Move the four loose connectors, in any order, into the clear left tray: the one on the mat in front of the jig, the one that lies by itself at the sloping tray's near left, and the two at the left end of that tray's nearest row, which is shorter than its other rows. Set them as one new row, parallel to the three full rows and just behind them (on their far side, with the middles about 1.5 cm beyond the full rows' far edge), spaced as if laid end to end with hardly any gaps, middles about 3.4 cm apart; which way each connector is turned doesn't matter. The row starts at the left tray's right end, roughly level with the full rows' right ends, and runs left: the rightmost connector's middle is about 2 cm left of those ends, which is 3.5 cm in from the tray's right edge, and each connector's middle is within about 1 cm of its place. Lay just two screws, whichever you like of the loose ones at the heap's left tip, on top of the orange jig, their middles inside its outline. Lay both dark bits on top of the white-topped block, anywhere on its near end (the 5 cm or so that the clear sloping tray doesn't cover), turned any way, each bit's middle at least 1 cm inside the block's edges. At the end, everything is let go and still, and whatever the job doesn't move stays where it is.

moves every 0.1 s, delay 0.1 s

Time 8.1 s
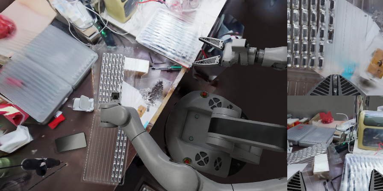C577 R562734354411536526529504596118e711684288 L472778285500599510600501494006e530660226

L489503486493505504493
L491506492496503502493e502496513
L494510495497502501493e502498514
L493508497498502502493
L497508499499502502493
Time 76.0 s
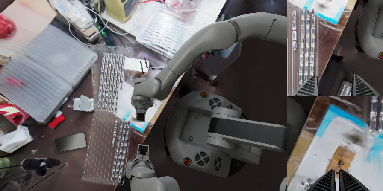C577 R502786296500600500400500507007e568673337 L498750230496600508599505488059e552623171

R500503501
R500502501501499500514
R500502501501499500509
R499501501500498500508
R499501502
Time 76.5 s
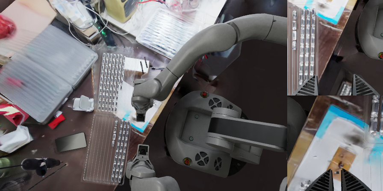C577 R502787296500600500400500506015e568673337 L498750230496600508599505488059e552623171

R499501502
hold
hold
hold
hold
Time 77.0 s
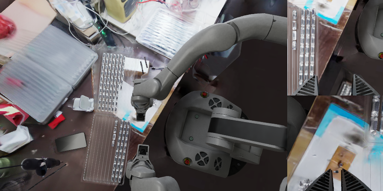C577 R502787296500600500400500505015e568673338 L498750230496600508599505488059e552623171

R501494500500496500500
R501487500500493500500
R503485503500487501500
R505487505500482501500
R507490506500480500500
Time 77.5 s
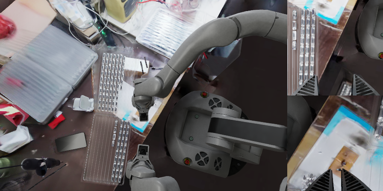C577 R503784297500600500400500491015e568669341 L498750230496600508599505488059e552623171

R507492506500480500500
R508494505500481500500
R508494504500481500500
R509495504500480500500
R509496505499480500500
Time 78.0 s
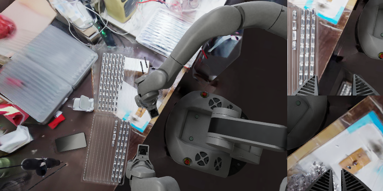C577 R508782299500600501409501458015e569663348 L498750230496600508599505488059e552623171

R509497505499480500500
R508497505500481501500
R509498504500481501500
R509498504499483500500
R506498503499488500500
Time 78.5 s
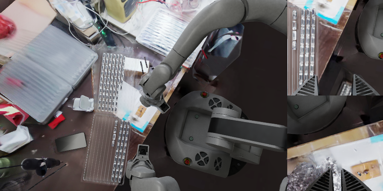C577 R514781302500600501431500427015e570659353 L498750230496600508599505488059e552623171

R504500502500493500500
R503502501500495500500
R503503501500496500500
R503503500499497500500
R503503500499497500500
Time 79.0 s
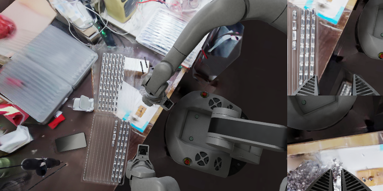C577 R515782303500600501438501422015e571658355 L498750230496600508599505488059e552623171

R503503501500496500500
R503503500
R502501499
hold
hold
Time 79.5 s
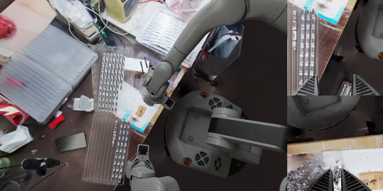C577 R516783303500600501441501419015e571659355 L498750230496600508599505488059e552623171

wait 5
R500504500
R501507500
R502509499
R502508498
R501507499
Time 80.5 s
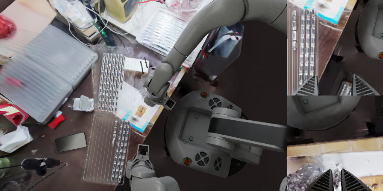C577 R517786303500600501441500419015e571660355 L498750230496600508599505488059e552623171

R500506500
R499504501
R499503501
R499503500
R499502500
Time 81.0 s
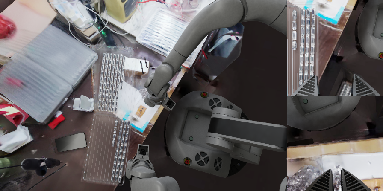C577 R517788303500600501441500419015e571661355 L498750230496600508599505488059e552623171

hold
hold
R500501500500500500496
hold
R500501500500500500493
hold
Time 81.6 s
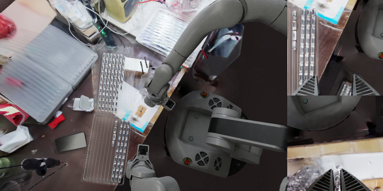C577 R517788303500600501441500419010e571661355 L498750230496600508599505488059e552623171

R500500500500500500491
R500500500500500500493
R500495500500500500493
R500491500500500500493
R500482500
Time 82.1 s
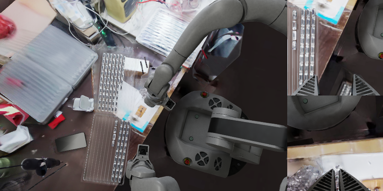C577 R517787303500600501442501419007e571661355 L498750230496600508599505488059e552623171

R500475499
R499481499
R499491500
R500497499
R501498498
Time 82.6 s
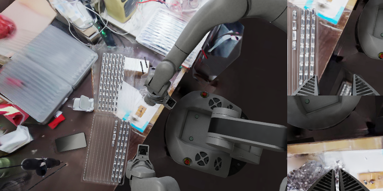C577 R517781303499600501442501419007e571656356 L498750230496600508599505488059e552623171

R501498498
R501498498
hold
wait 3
R494500495500508500493
R488499491500516500493
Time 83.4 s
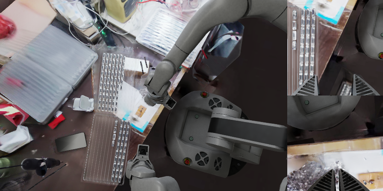C577 R517780303500600501440500420007e571657356 L498750230496600508599505488059e552623171

R487501490500519500493
R489502491500519500493
R491502492500519500493
R491502492500519500493
R491502492500519500493
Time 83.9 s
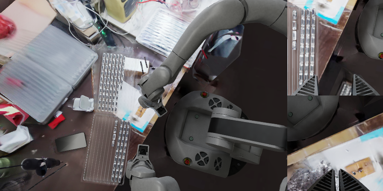C577 R510780298500600500415500447007e569661350 L498750230496600508599505488059e552623171

R492502493501519500493
R492502493501519500493
R491503492500519500493
R491503492500519500493
R491503492500519500493
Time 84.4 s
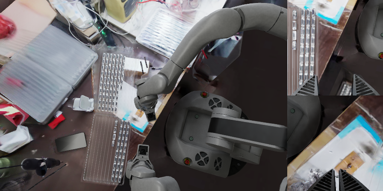C577 R506779295500600500403500476007e568665344 L498750230496600508599505488059e552623171

R490504490500519500493
R489505490500519500493
R489508489500514500493
R490510489501509500493
R492510489500506500493
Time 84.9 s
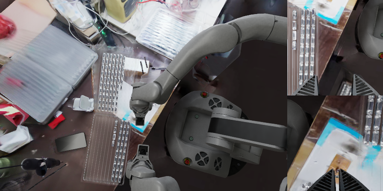C577 R500781291500600500400500505007e567671333 L498750230496600508599505488059e552623171

R494508491500504500493
R497509495
R498509497
R499508499
R499507500
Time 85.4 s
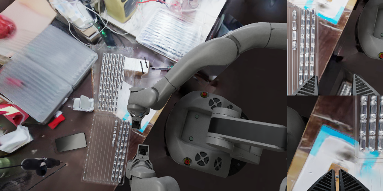C577 R498784288500600500401500511007e568675325 L498750230496600508599505488059e552623171

R498507501
R498507501
R499507501
R499505501
R499503501
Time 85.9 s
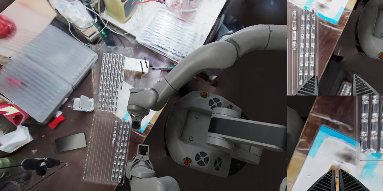C577 R498787288500600500401500511007e568677323 L498750230496600508599505488059e552623171

R499501501501499500514
R499501501501499500509
R499501501501499501508
R499502501
R498500503
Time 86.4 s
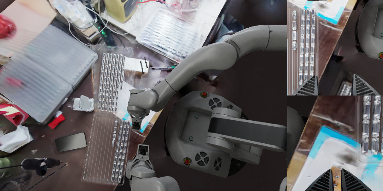C577 R498787287500600500401500510015e569678323 L498750230496600508599505488059e552623171

R498500502
hold
hold
R501491500
R501482501
R504466509499501500540
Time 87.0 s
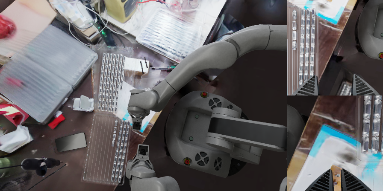C577 R498786288500600501400500509015e568676325 L498750230496600508599505488059e552623171

R509456513499501500540
R516456526500501500539
R522461532500501501519
R517474527500502500510
R509486517
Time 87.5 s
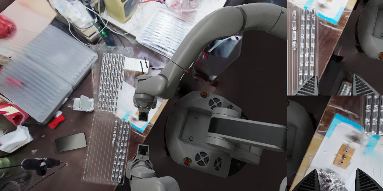C577 R506769297500600501400500509067e567661343 L498750230496600508599505488059e552623171

R507494508
R506496505
R504496504
R504496503e503501509
R504496503e503501509
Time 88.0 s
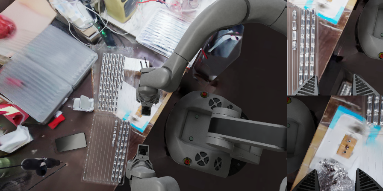C577 R508766301500600501400500510067e568658349 L498750230496600508599505488059e552623171

R505499505
R504498505
R501498503
R499498501
R499498500
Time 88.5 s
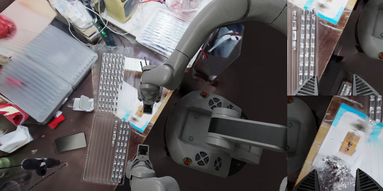C577 R510765302501600501401501510067e569658351 L498750230496600508599505488059e552623171

R499498500
R499498500
hold
hold
hold
hold
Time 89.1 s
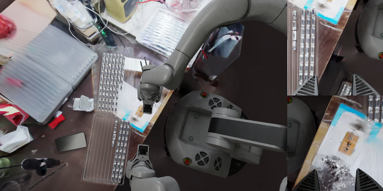C577 R510765302500600501401500510067e569658351 L498750230496600508599505488059e552623171

hold
hold
hold
hold
hold
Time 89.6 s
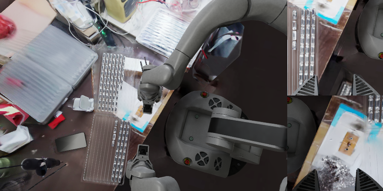C577 R510765302500600501401500511067e569658351 L498750230496600508599505488059e552623171

hold
hold
hold
hold
hold
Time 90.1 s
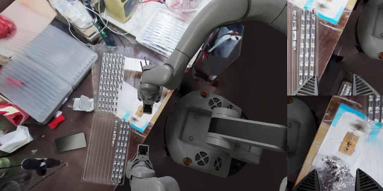C577 R510765302500600501401500511067e569658351 L498750230496600508599505488059e552623171

done
